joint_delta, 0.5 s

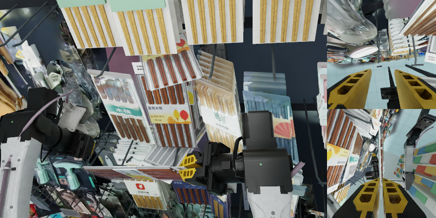R joints 5 58 82 -80 -63 104, 149 -67 1177, 17 91 -37, -93 2 -37, 3. L joints 9 71 94 -83 6 18, 258 253 1110, 50 -2 -87, -17 -98 -8, 45. Camera -248 -204 1743, 69 26 -67, 19 -96 -18

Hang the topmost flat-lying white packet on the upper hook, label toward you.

R584439330640580521497 L435447469498525631499
